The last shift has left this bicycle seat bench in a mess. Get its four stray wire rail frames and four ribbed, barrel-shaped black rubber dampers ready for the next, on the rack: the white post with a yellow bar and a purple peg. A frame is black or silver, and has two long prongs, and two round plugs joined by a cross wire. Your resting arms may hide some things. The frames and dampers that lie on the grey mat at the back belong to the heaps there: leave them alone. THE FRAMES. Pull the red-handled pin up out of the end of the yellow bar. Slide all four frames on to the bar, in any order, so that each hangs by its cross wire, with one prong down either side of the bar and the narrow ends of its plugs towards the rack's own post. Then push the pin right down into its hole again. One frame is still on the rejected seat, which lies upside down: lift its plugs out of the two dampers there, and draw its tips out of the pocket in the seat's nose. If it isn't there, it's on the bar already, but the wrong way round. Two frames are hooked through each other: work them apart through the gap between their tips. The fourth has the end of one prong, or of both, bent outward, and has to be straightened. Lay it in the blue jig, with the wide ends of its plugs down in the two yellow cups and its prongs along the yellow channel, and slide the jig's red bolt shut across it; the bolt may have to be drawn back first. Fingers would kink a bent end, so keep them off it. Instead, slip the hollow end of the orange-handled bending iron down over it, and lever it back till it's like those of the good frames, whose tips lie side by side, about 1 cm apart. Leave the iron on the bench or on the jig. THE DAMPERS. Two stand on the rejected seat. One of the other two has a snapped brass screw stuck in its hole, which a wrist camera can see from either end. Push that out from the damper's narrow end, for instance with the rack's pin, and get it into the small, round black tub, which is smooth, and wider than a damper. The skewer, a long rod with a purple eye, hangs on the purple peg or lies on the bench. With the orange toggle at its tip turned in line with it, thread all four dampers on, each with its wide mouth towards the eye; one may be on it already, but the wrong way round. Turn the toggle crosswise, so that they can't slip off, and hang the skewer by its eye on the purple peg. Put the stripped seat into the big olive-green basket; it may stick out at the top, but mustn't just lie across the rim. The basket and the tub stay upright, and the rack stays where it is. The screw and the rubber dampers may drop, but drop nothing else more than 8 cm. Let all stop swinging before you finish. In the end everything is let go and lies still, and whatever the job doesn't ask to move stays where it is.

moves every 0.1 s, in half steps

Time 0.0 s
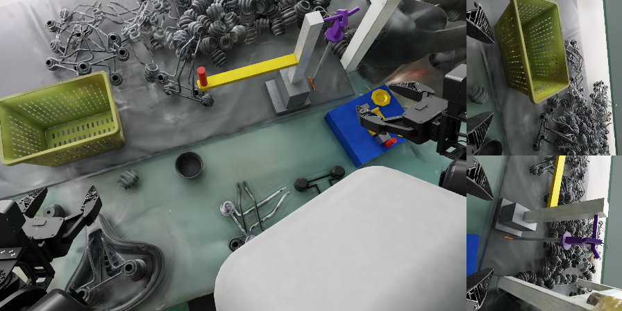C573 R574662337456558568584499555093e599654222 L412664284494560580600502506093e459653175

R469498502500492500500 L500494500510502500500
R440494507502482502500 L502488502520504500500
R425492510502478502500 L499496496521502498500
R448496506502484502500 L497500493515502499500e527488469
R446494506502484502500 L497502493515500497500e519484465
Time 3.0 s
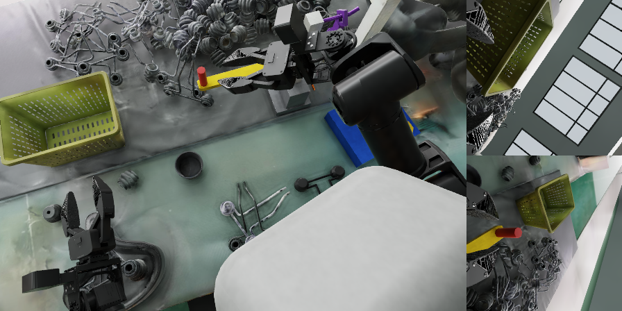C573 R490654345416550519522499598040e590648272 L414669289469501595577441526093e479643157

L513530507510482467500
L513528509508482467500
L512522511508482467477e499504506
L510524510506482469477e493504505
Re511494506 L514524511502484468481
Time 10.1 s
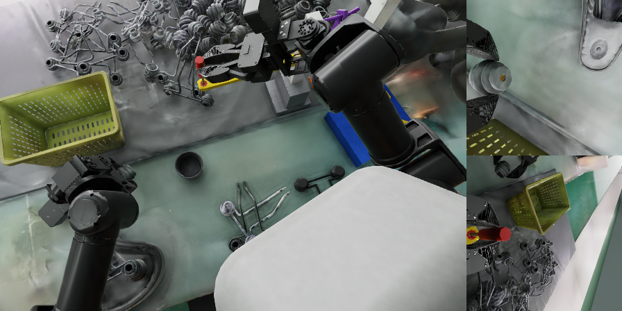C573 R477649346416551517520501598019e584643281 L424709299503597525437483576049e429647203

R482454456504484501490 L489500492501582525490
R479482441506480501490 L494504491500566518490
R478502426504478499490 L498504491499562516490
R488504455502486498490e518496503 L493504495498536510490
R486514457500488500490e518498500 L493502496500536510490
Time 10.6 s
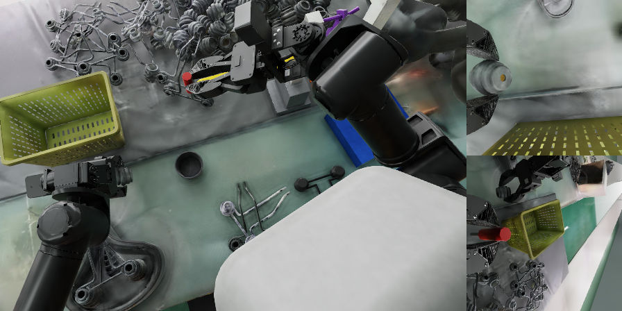C573 R472645333414550506505497600019e586641283 L424710298502597524489476596049e416636198

R485526450502486500490 L500500498501554515490e461458503
R481536433500482498490 L493500496501560516490e458452508
R490526455498488498490 L490500498500536510490
R491528462500488500490 L491502496498536512490
R487540453500486500490 L500502498499554514490
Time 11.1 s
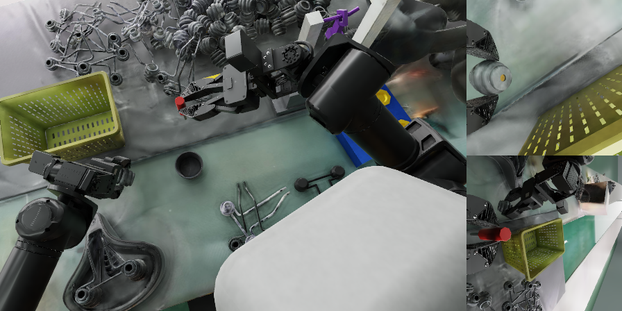C573 R468650320413550496493496600019e588643280 L425710297503597524535477591049e409628200

R487556442496484497490 L492500500501560516490
R493538464496490497490 L490500500502536511490
R494542470496492497490 L491500502500536510490
R491552464496488499490 L496502499499554514490
R491566453494484499490 L493498503503560517490
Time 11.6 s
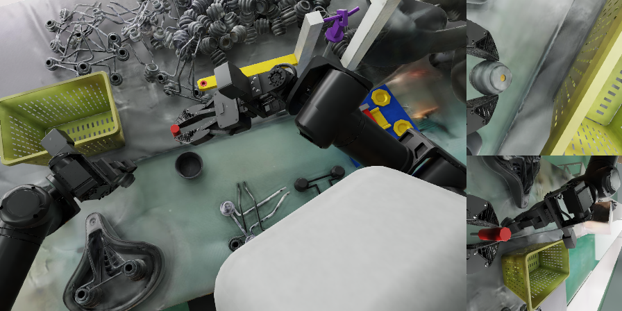C573 R465661310415549484481498598019e589645277 L424710297502597524575482563049e405623205

R495546473496490497490 L493498503502536511490
R502522490 L496498501499550514490
R502504500 L496500501502584523490
L518478514515550519490
L541460518528508514490e499504455
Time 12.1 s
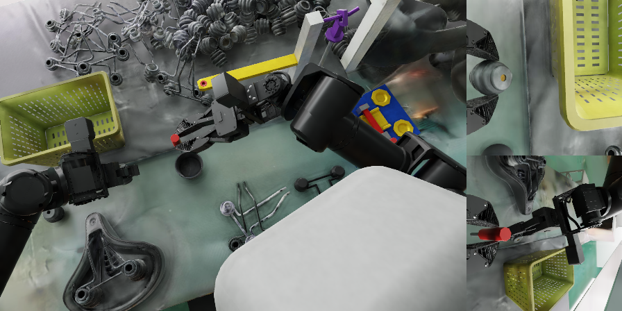C573 R464665307416550481478500598019e589645276 L425707300498595531597494524049e404620209

L559464510531500510490e503514442
L561468510531498510490
L563474512533498510490
L569482511531498508490
L571492510529498510490
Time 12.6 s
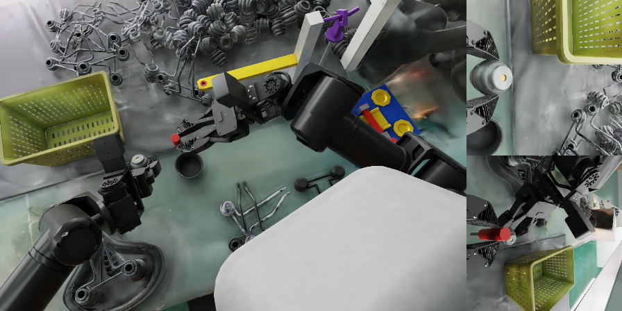C573 R465665307416550481478500598019e589645276 L439699305487580558597498525049e407626198

L578500509531498510490
L580508508529498508490
L578516505527498505490
L570522508529498508490
L564532504527498507490e574562476
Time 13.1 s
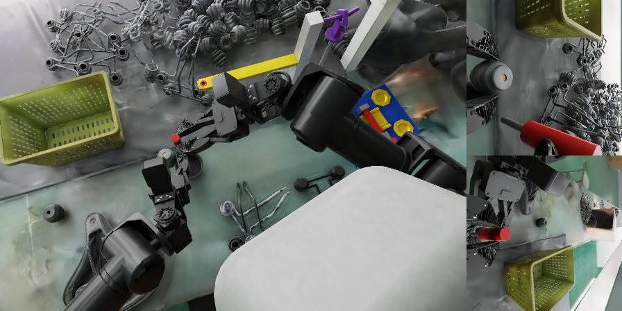C573 R465665307416550481478500598019e589645276 L456699310478556579596500527049e419639193

L544530496514498503490e552540482
R500514500 L533530496512498502490
R500526500 L525520509517498507490
R502532498 L535530499513498505490
R500524498 L525522499512498502490
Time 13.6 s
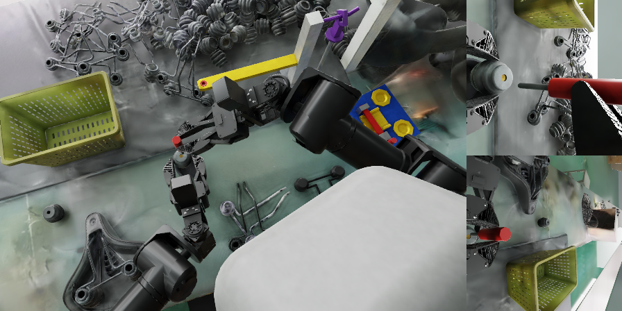C573 R465669307416550481478500597019e590646275 L464704312474543587596500528049e430647191

R500520498 L513516496
R500518498 L503508496
R500518498
R500516498
R500514498
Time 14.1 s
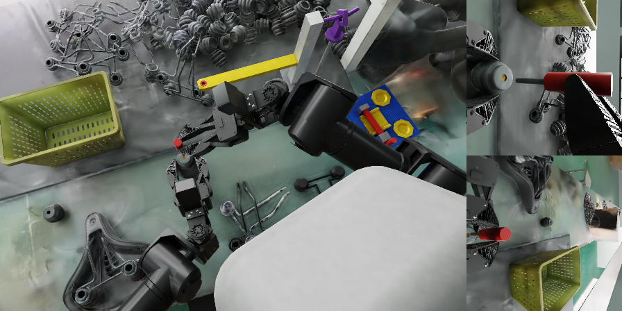C573 R465673307416550481478500597019e590646274 L465705311474542587596500529049e432648191

R500512498
R500512500
R500512500
R500508498
R498504498
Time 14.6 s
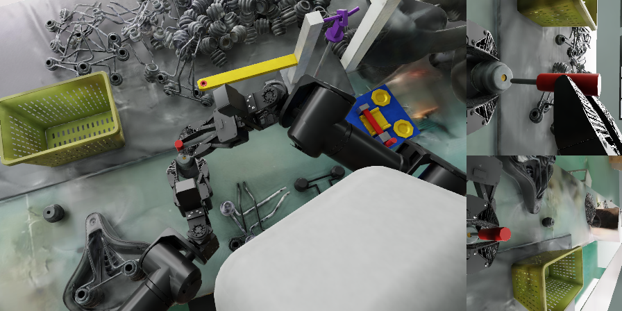C573 R465675307416551481478500598019e590647274 L465706311474542587596500529049e432648191

hold
hold
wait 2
R496502499
R494506501498500498490
R492508500
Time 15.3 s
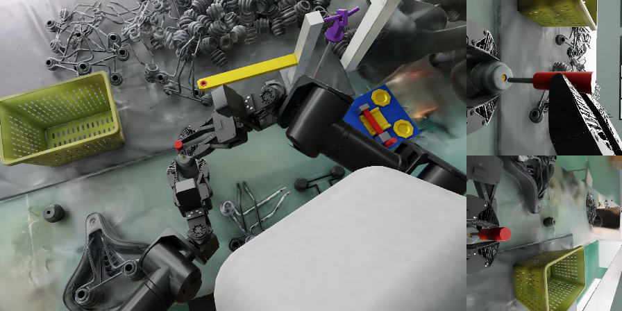C573 R464677307416551481478501598019e589647274 L465706311474542587596500529049e432648191

R494502501
R494502501501500496490
R493504505
R489502504498500498490
R493504503
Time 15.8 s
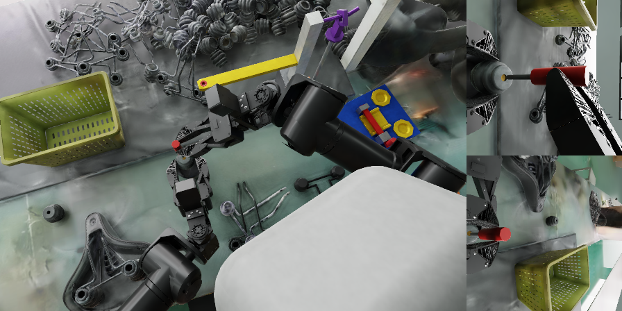C573 R462678308418553481478502598019e587646275 L465706311474542587596500529049e432648191

R496504499
R500508498
R500510498
R500508500
R500508500e505494507
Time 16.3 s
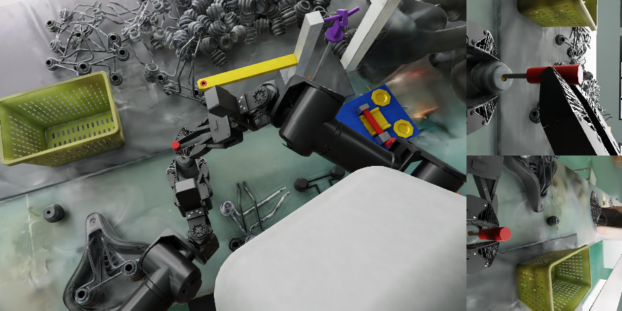C573 R462680308418553481478502598019e587647275 L465706311474542587596500529049e432648191

R500510500e505494507
R502512500
R504510501
R504512503 L502498502
R504516503 L504496503
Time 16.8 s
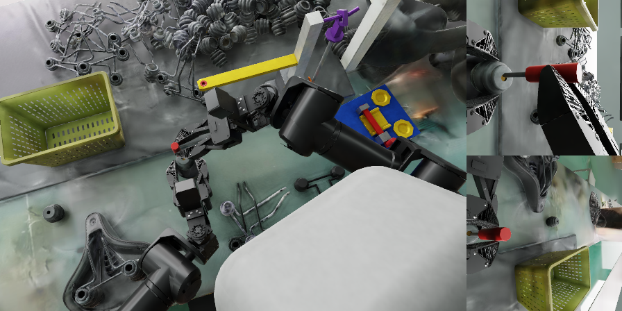C573 R462681308417552480478501597019e587646276 L464706311474543587596500529049e432648191

R506520501 L504496503
R506518501 L504496503
R506520501 L504494503
R504516501
R504518501
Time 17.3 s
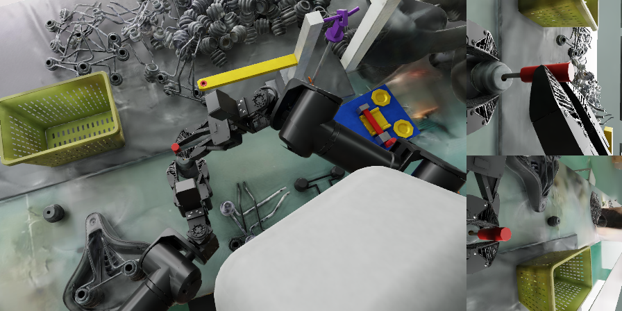C573 R462683308417553481478501598019e587646275 L465706311474543587596500529049e433648191

R504518501
R502512498
R500508500
R500512498
R500508498
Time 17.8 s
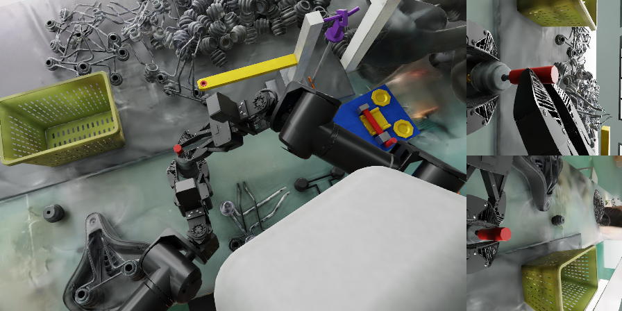C573 R463687308418553481478502598019e588647275 L465705311474542587596500529049e433648191

R498508498
R498508500
R500512498e503496507
R500508498e503496507
R504508501
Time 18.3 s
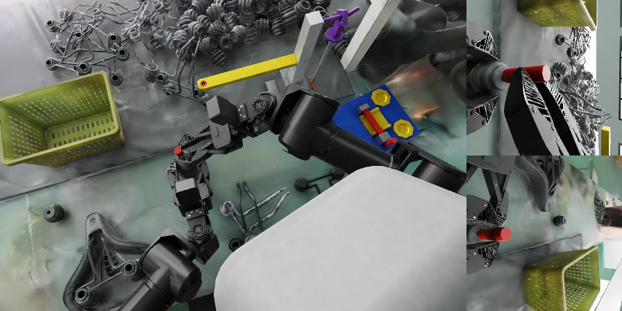C573 R462689308418553481478502598019e588646275 L465705311474542587596500529049e433648191

R502508502
R502512502
R502508500
hold
hold
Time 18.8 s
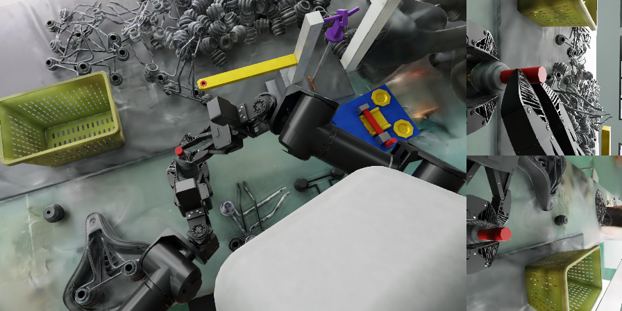C573 R463690308418553481478502598019e588647275 L465706311474542587596500529049e433648191

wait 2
R498500500500500500522
R498500500500500500522
R498500500500500500519
R500500500500500500508
hold
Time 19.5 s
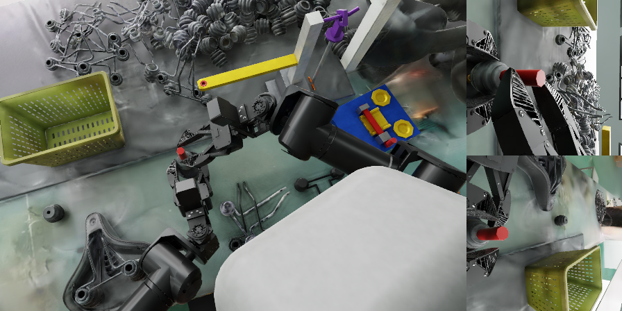C573 R463690308418553481478502598040e588646275 L465706311474542587596500529049e433648191

hold
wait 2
R523482507
R549466512
R561458520
R540472514
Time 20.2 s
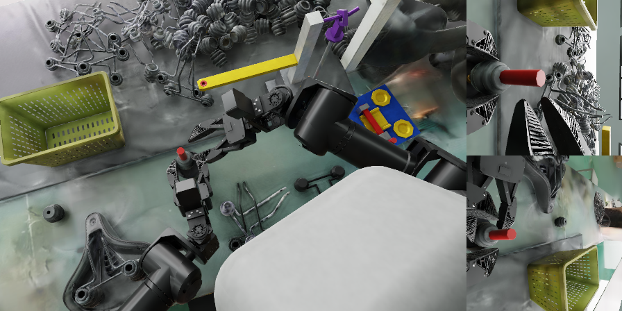C573 R471685310418554481478502598040e595645275 L465706311474542587596500529049e433648191

R535468511
R543454508
R552444516
R532464512
R537478509498510502500 L485476493488498498490
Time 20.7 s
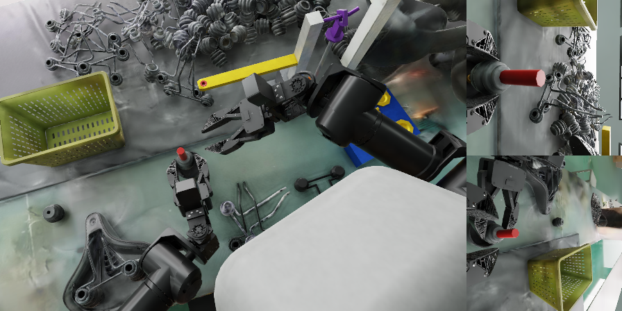C573 R480675312417553481480502598040e603642275 L465706310474545585596500529049e432648191

R552482504491518502500 L471452484479498494490
R564482506491520502500e548506452 L461424492483498495490
R542488504494512501500e527506467 L472448497490498498490
R540492502494514501500 L463462491496494499490
R550492504491520502500 L448474474494486499490
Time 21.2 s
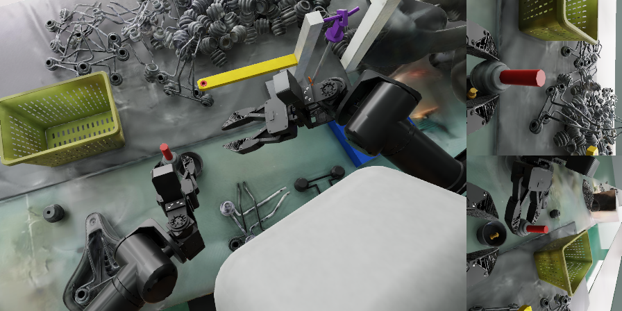C573 R492672313414551491494509599040e612643266 L456695306472557578594500533049e422641190

R560494504489524502500 L437468469494484501490e483480474
R538496501494514501500 L463480481496490501490e494490480
R547498501494516501500 L459500482503486505490
R564498504489524502500 L448518474509478506490
R566500505490522500500 L449528468507478507490
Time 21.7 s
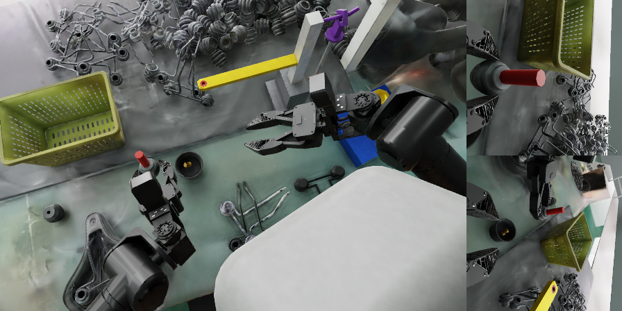C573 R506671313413549502512517598040e621642253 L443693301459553574588502547049e422640184

R565500502492522500500 L459542470507480507490
R571502504492524500500 L460554474511478508490
R573506502490524498500 L467566471507480505490e558532477
R571504504490522498500e509500434 L476570475505484505490e561532481
R571504504492522498500e505500434 L474572479507484505490
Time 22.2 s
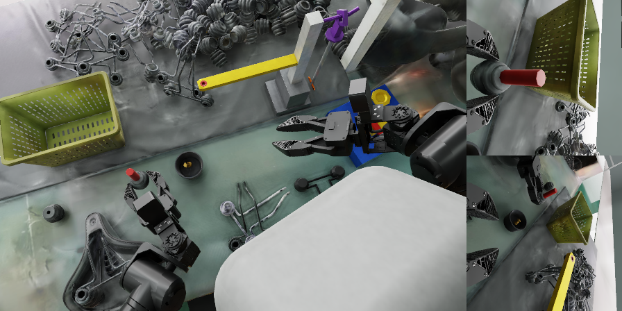C573 R523672314415551516532525592040e626641238 L434705296443543570578502562049e433646180

R572506506492524498500 L475576481505484505490
R549504501494516499500 L485554485502490502490
R549504501494516497500 L499534494
R563506502493520496500 L500524500
R575508504493522495500 L502528500
